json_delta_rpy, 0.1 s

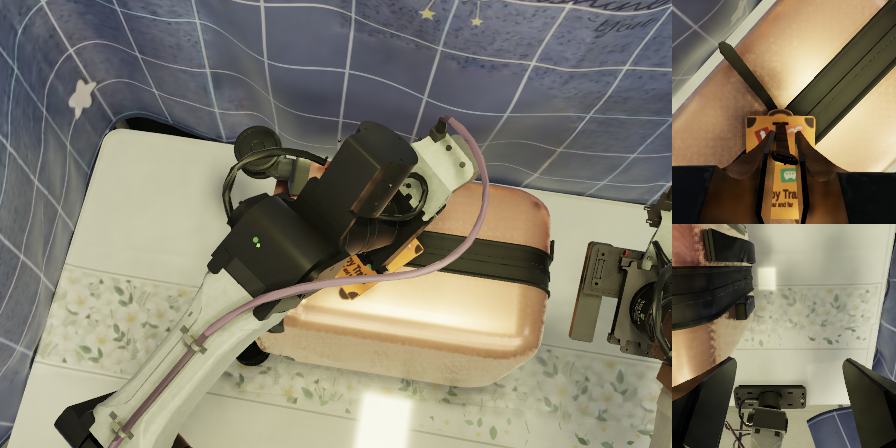R 273 -273 314, 49 -1 -87, 0 -100 1, 87. L 325 -19 344, 50 -51 -71, -71 -70 0, 15. Camera 55 7 1062, 34 6 -94, 17 -98 0

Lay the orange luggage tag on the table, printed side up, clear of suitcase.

{"left": {"grip": 0.00}}
